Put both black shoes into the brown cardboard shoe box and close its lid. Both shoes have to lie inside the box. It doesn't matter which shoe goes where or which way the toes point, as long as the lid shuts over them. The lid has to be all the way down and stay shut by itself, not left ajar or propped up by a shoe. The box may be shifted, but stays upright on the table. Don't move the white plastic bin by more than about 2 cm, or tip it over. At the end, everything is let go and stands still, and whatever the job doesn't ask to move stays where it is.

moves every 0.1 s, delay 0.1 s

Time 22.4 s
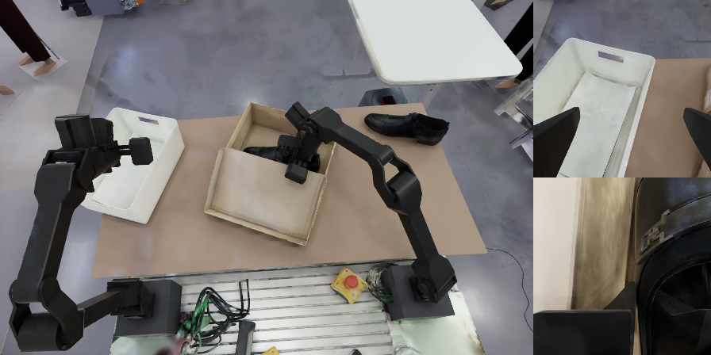C561 R512711374465593493524517595002 L402655364498564577600499503086

R500502501500500500516
R500501501500500500516
R501501500500500500514
hold
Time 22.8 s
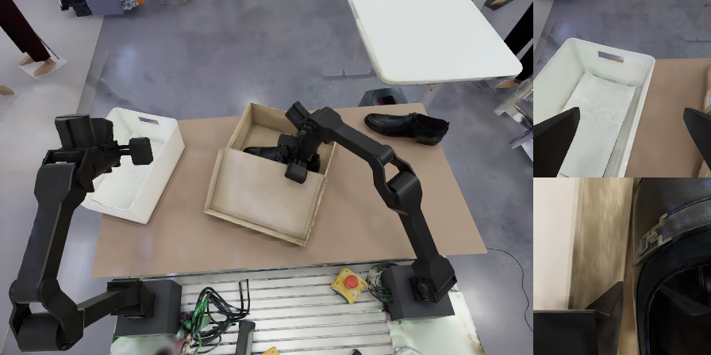C561 R512711374464593493524516596019 L402655364498564577600499503086

R501502499
hold
hold
hold
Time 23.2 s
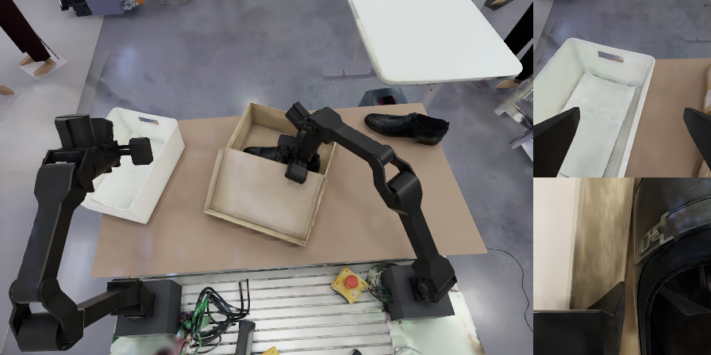C561 R512711374465593493524517596018 L402655364498564577600499503086

R502495500
R505489501
R506486502
R506486503
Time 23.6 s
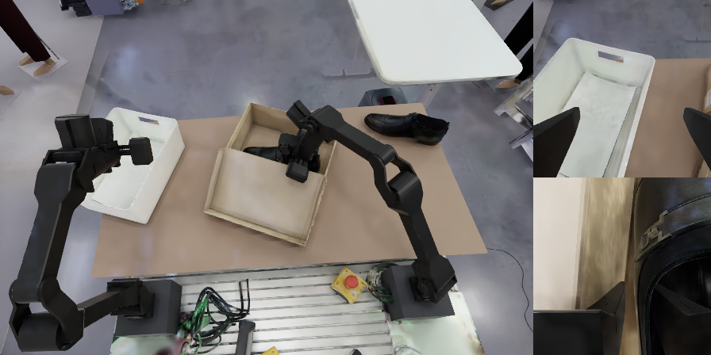C561 R513708375465593493525517595018 L402655364498564577600499503086

R506486502
R506486502
R505486501
R503485500501500501500
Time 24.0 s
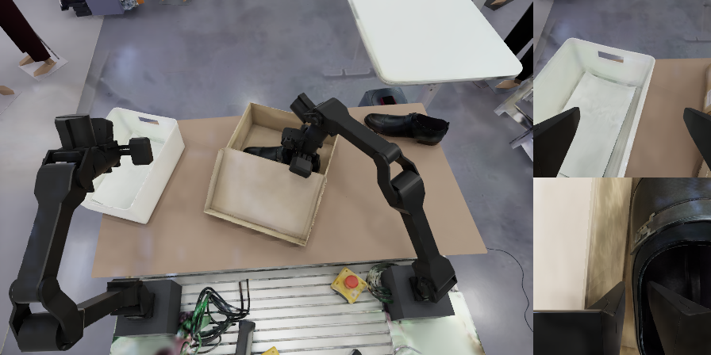C561 R515702375465593493525517595018 L402655364498564577600499503086

R503485500502500502500
R503485500
R504485500502499501500
R504485501
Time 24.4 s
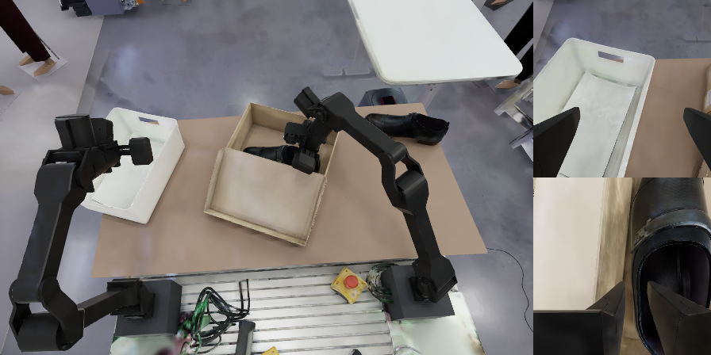C561 R516696375463593494524515596018 L402655364498564577600499503086

R504485500502500502500
R503485500
R503487500502500501512
R503485500502500502512
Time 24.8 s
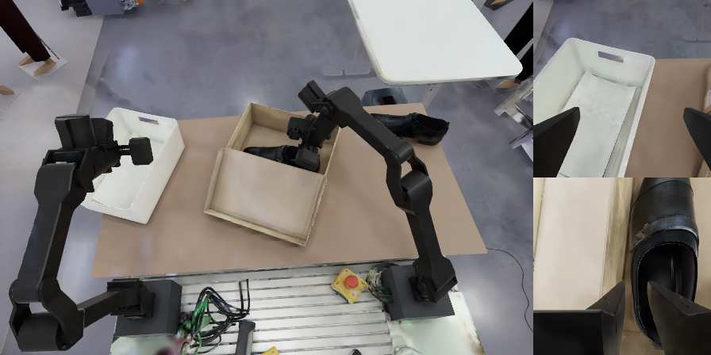C561 R518691375461592496524514596024 L402655364498564577600499503086

R502492500501500501506
R501497501
hold
hold
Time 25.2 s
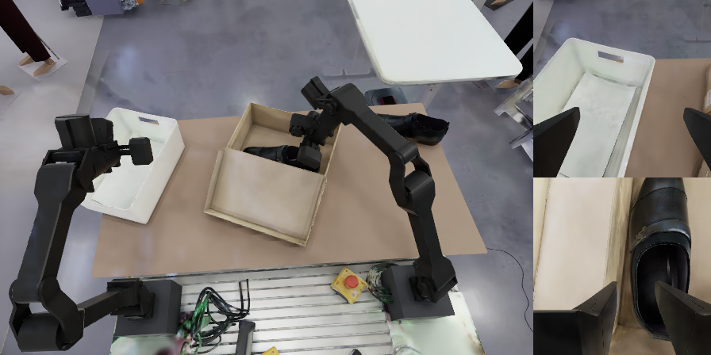C561 R518688376460592497523513596030 L402655364498564577600499503086

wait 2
R504501505
R517501516502501500500
R536504532504502500500
R555505545506503500500
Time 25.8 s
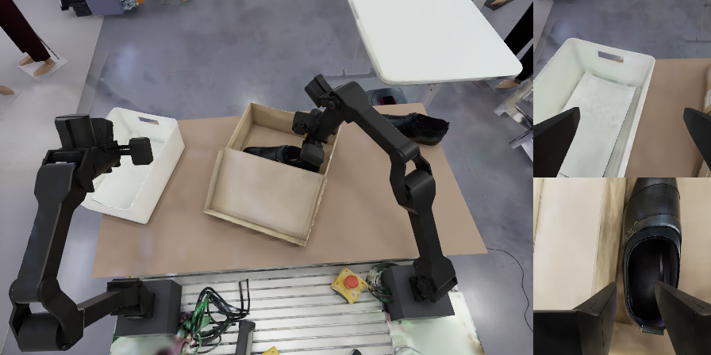C561 R525689382460592500524511596030 L402655364498564577600499503086

R572506552508503500500
R588508554509504499500
R602508550510505498500
R611509542510505497500
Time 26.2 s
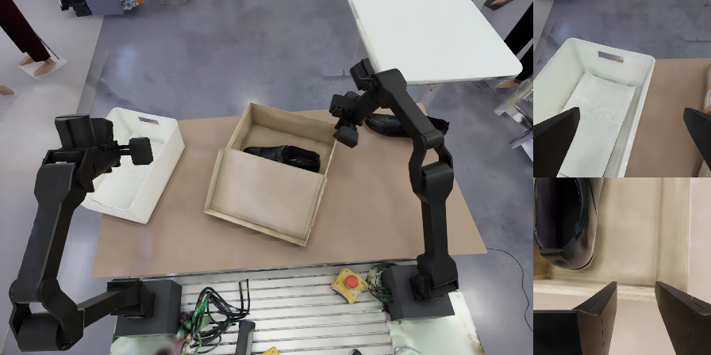C561 R558692402461591513530499595030 L402655364498564577600499503086

R616509532509504497500
R616508521509504496500
R609507510508504495500
R598507500507504495500
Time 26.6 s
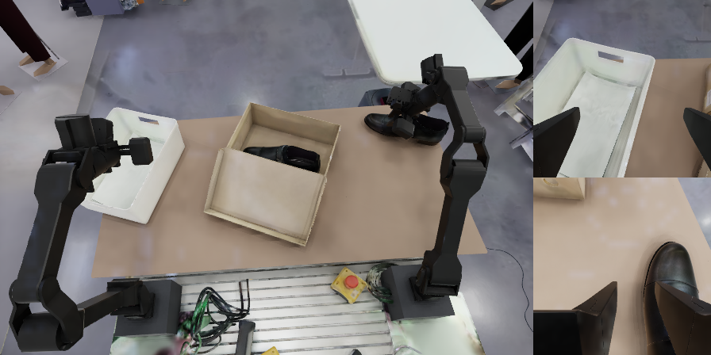C561 R605695412467590527535486593030 L402655364498564577600499503086

R582506495505503496500
R561505493504502496500
R535502495503501497500
R513501497
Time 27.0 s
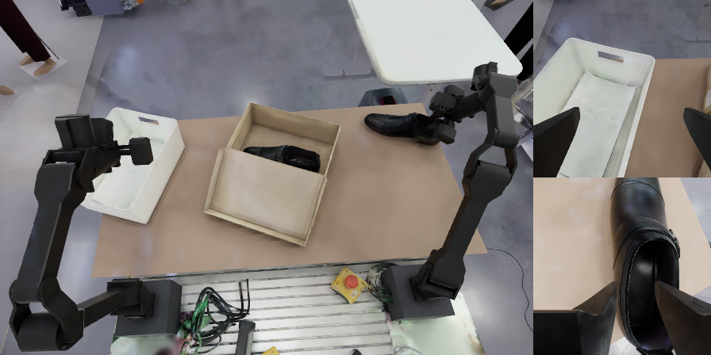C561 R631697410472590533537479590030 L402655364498564576600499503086

hold
hold
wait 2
R498505501498500501506
R495512501497501502506
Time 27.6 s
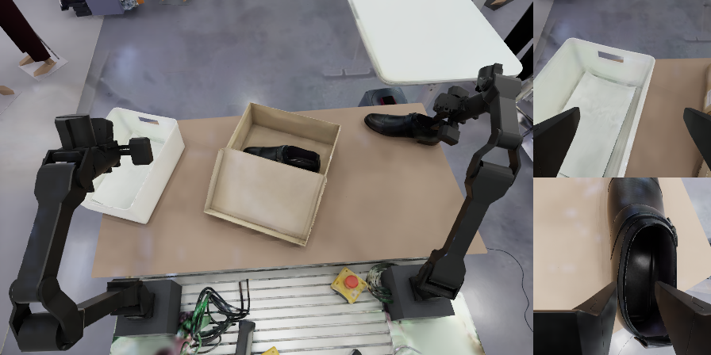C561 R631697410472590533537479590032 L402655364498564576600499503086

R494514501496501502500
R495515501496501501500
R495513501496501501500
R495514500496501501500
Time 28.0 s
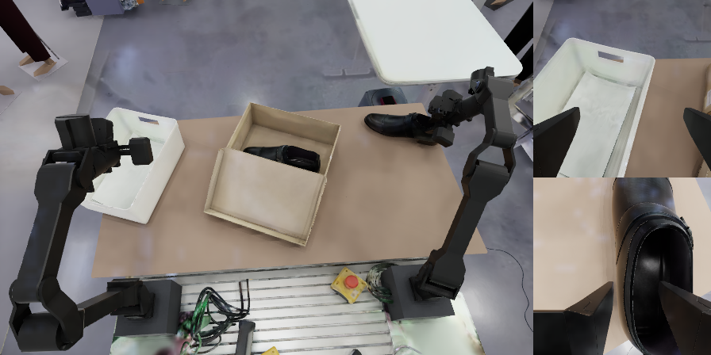C561 R629703410471591528538484591036 L402655364498564576600499503086

R495514501496501501500
R494514502497500501500
R495514503497500501500
R496513502
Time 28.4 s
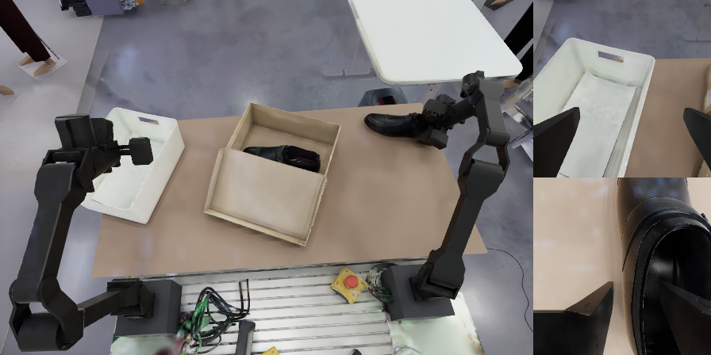C561 R626709411470592524539489592036 L402655364498564576600499503086

R496509499499500500486
R496506496499501500486
R496504494500500500489
R496502493500500500495
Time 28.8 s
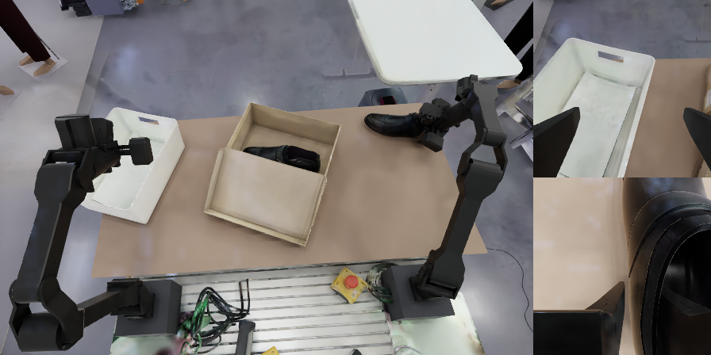C561 R625712409469592523540491591017 L402655364498564576600499503086

R498501496500500500483
R499500499500500500490
hold
hold
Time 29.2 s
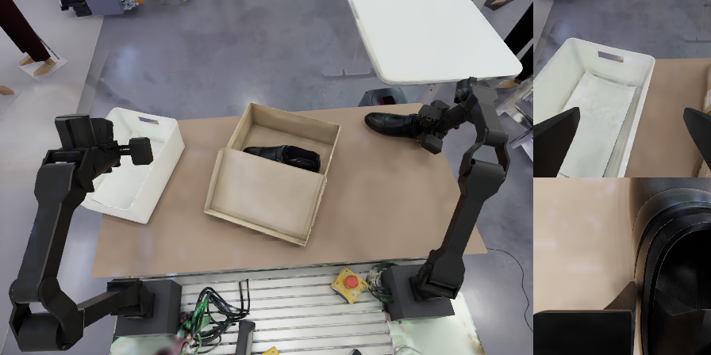C561 R624712408469592523540491591002 L402655364498564576600499503086

hold
hold
R500494500
R499488499
R500484499
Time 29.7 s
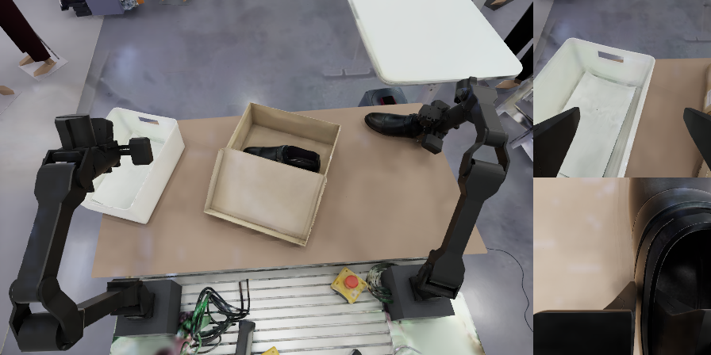C561 R624710408470593522540491591002 L402655364498564576600499503086

R499484499501500500498
R499483499
R499483500502500500498
R499482500
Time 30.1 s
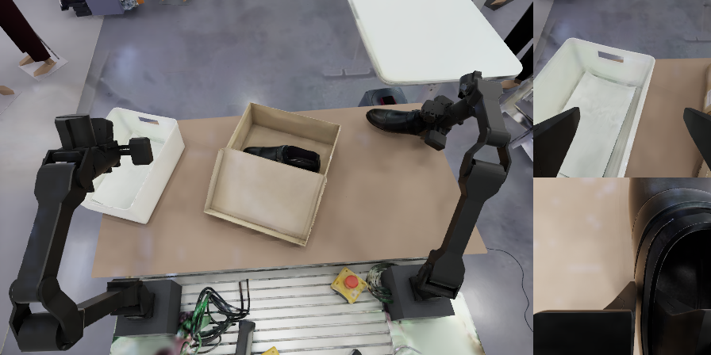C561 R624704407470593523539490591002 L402655364498564576600499503086

R499484499
R500484499502500499498
R500484499504500499498
R500483500504500499498
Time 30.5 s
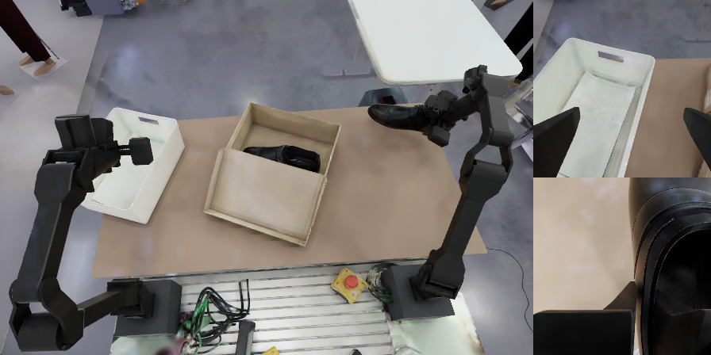C561 R624698407471592526539487591002 L402655364498564576600499503086

R499484500504500500498
R499482500504500500498
R500483499503500500498
R500483500504500499498
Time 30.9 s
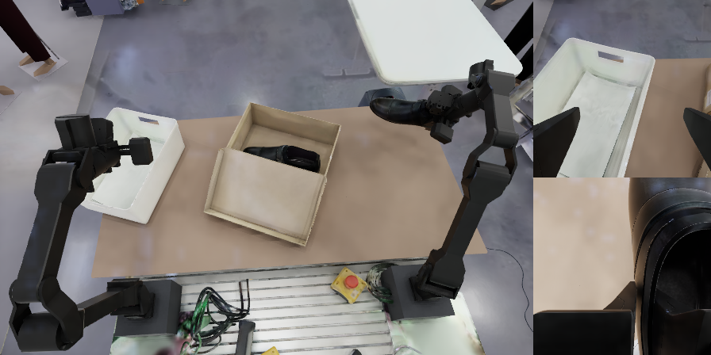C561 R624692407471591530539483590002 L402655364498564576600499503086

R500484499504500499498
R500486499503500500498
R499488500503500500498
R499493500
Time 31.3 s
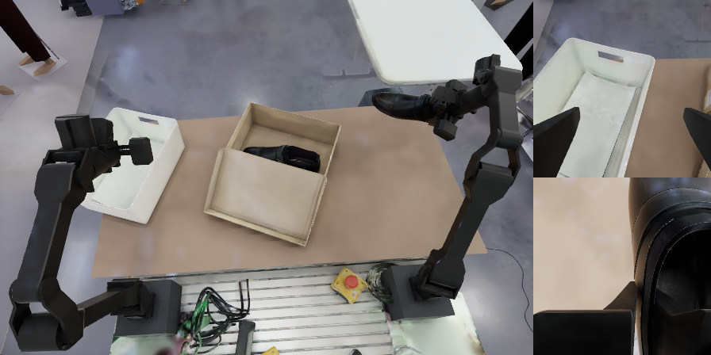C561 R624687407471590533539479590002 L402655364498564576600499503086

R500497500
hold
R500498501
hold
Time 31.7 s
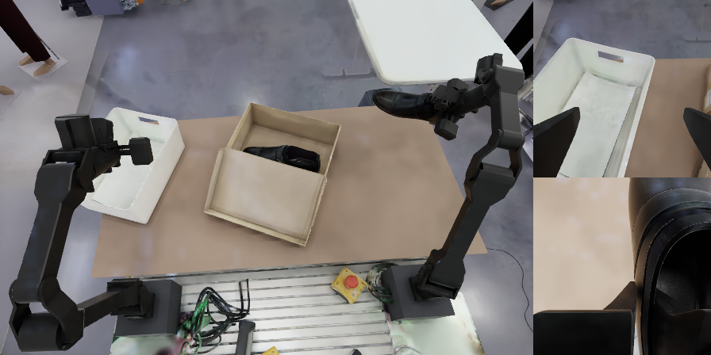C561 R624687407472590534539478589002 L402655364498564576600499503086

hold
R493498502
R474497507
R448495512500498501498
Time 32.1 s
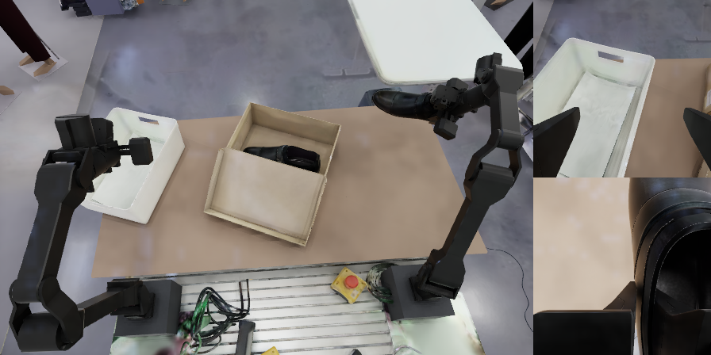C561 R620686408472590534539478589002 L402655364498564576600499503086

R422492515500497503498
R403489512500497504498
R389489504500498505498
R380488493501497506498
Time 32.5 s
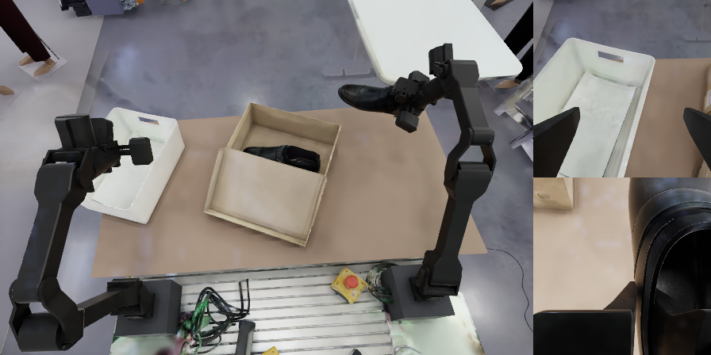C561 R583683413467588533537480591002 L402655364498564576600499503086

R379486482500497508498
R385485472500497508498
R396485465499497508498
R414488464499498507498
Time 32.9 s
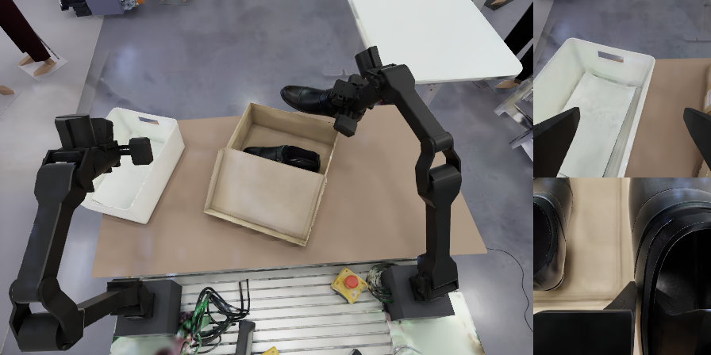C561 R536678402457585531534484592002 L402655364498564576600499503086

R435490468499498506498
R463494480499499503498
R487497492
hold
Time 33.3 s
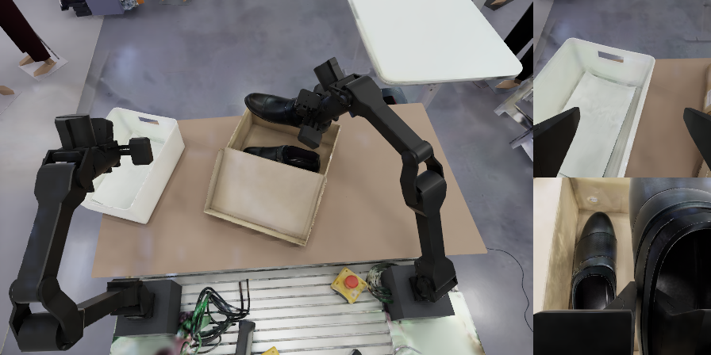C561 R518675393452583529533487593002 L402655364498564576600499503086

hold
hold
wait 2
R500506500499500499498
R500512501498500498498
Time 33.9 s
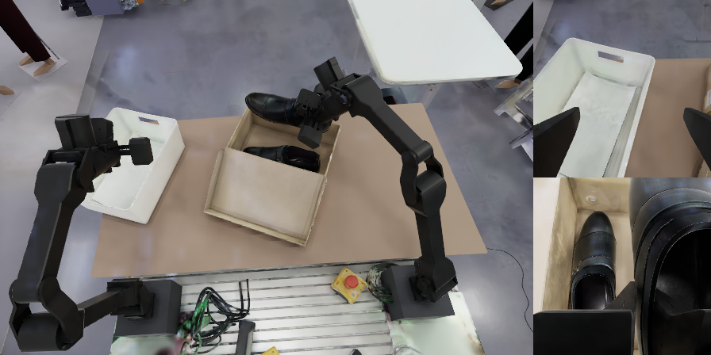C561 R519676393452583529534487593002 L402655364498564576600499503086

R501515501497500498498
R501516501497500497498
R501515501497500497498
R500516501497500497498
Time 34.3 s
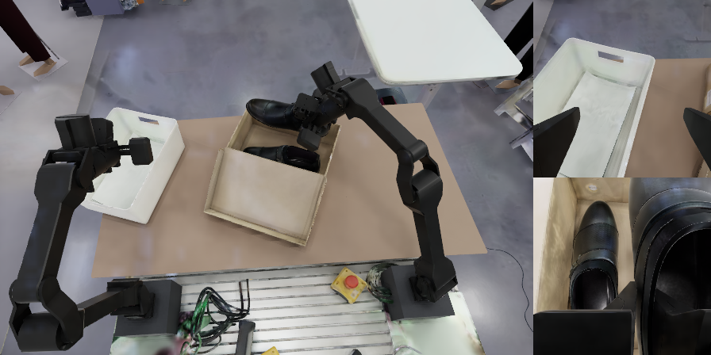C561 R519682394456586525533490594002 L402655364498564576600499503086

R500515501497500498498
R500514500497499498498
R501514501498500498498
R501515502498500498498
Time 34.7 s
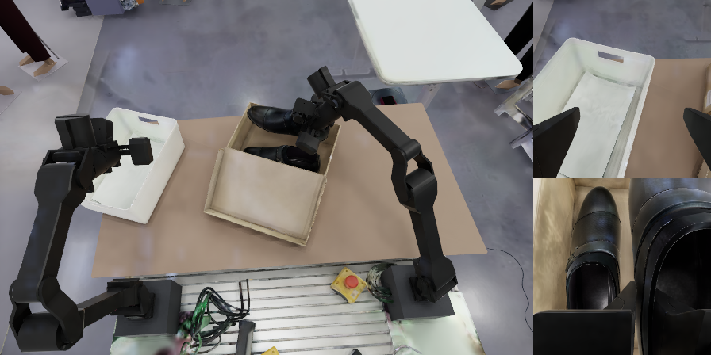C561 R520688394458588522533492594002 L402655364498564576600499503086

R502515502498500498498
R502515502498499498498
R502516502497500498498
R501515502
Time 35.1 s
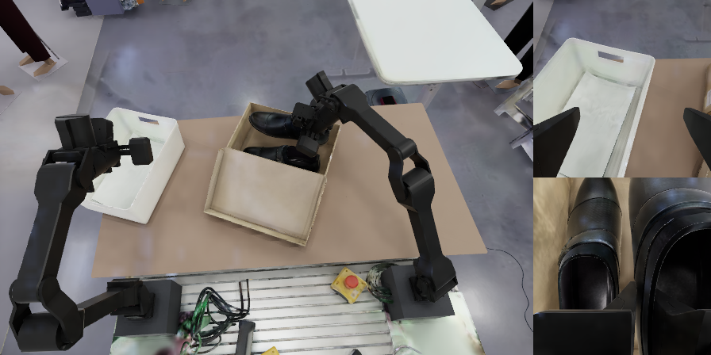C561 R520694395460590519532494594002 L402655364498564576600499503086

R502515502498500498498
R502514502498500498498
R501514502498500498498
R501515501
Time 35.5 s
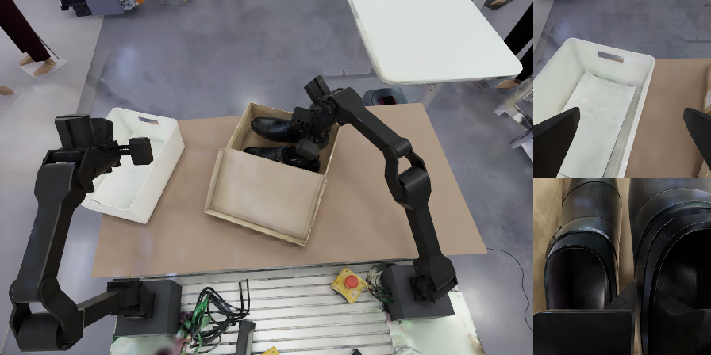C561 R521700395463591517533496594002 L402655364498564576600499503086

R500516500498500499498
R500516500498500499498
R501515500498500499498
R501515501498500498498
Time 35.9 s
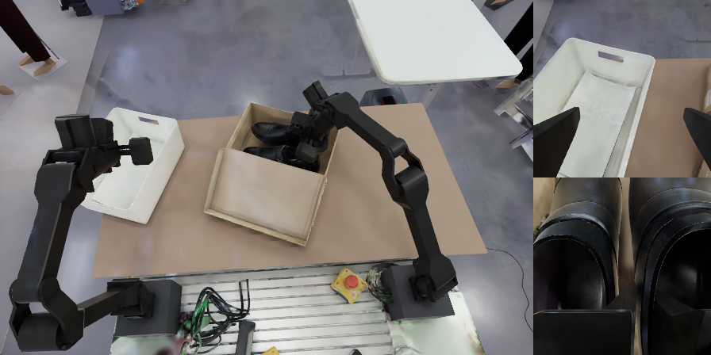C561 R521706395464592515533498595002 L402655364498564576600499503086

R501516501498500498498
R501512500
R500509500
R500506500
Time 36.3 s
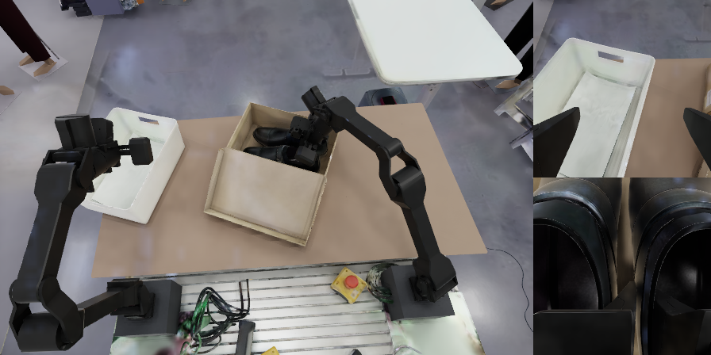C561 R522710395465593513533498595002 L402655364498564576600499503086

R500504500
R501504500
R501503500499500500516
R500504499498500500516
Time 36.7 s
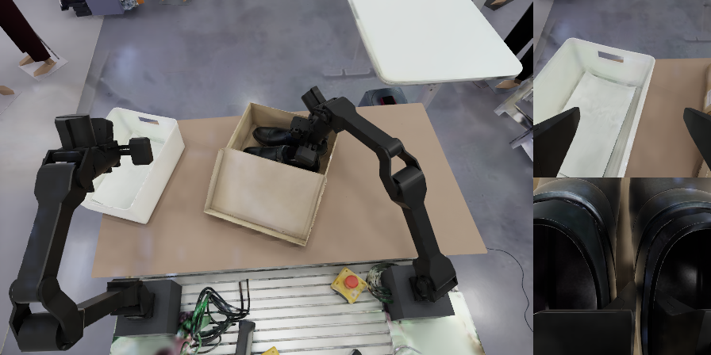C561 R522710396465593514533498595004 L402655364498564576600499503086

R500503499499500500514
R500504499
R499503498
R500502499
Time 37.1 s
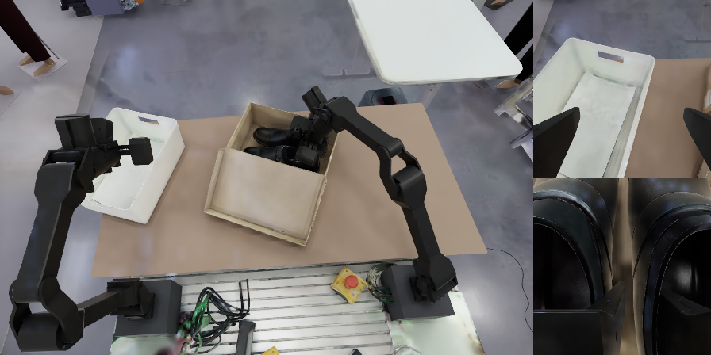C561 R522710396465593514532498595018 L402655364498564576600499503086

hold
hold
R502496499
R504490498
R505487498
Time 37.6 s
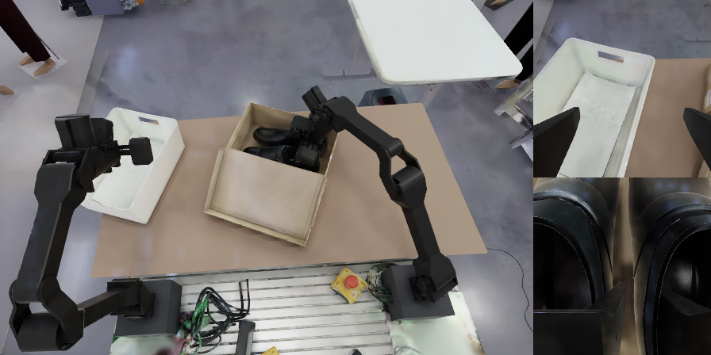C561 R523710395465593512532499595018 L402655364498564576600499503086

R506483499
R506482500
R506483500
R505483500
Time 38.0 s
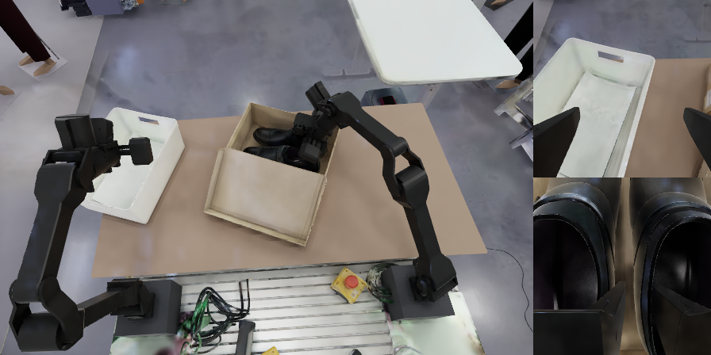C561 R525704395465593512533500595018 L402655364498564576600499503086

R504482501502500501500
R504482500
R504481500503500502500
R504482500503500501500
